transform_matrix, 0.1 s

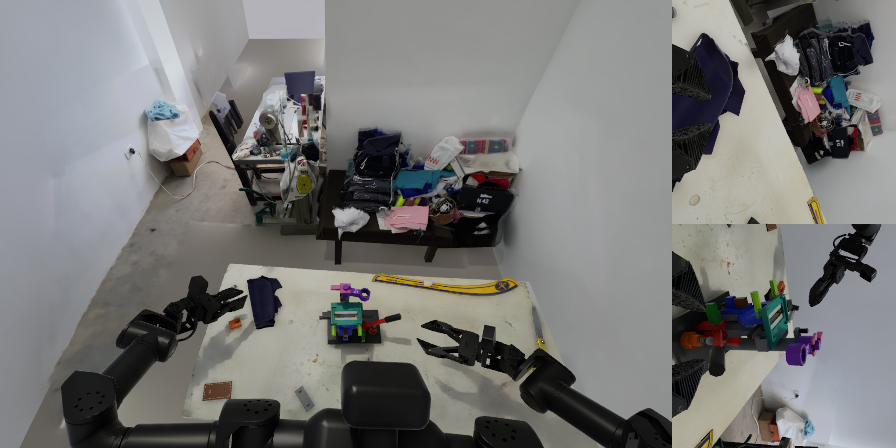R 348 -172 168, 35 89 -28, 93 -37 -1, 43. L 454 421 126, 64 -55 -54, -61 -79 7, 22. Camera -62 75 1182, 63 3 -77, 7 -100 1
right matrix: 0.112 0.928 0.355 0.348 0.254 -0.372 0.893 -0.172 0.961 -0.010 -0.278 0.168; gripper: 0.043
left matrix: 0.467 -0.610 0.640 0.454 -0.283 -0.789 -0.546 0.421 0.838 0.074 -0.541 0.126; gripper: 0.022

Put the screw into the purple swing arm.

right matrix: 0.111 0.928 0.355 0.348 0.254 -0.372 0.893 -0.172 0.961 -0.009 -0.278 0.168; gripper: 0.044
left matrix: 0.492 -0.466 0.735 0.442 -0.214 -0.883 -0.417 0.480 0.844 0.048 -0.534 0.086; gripper: 0.024
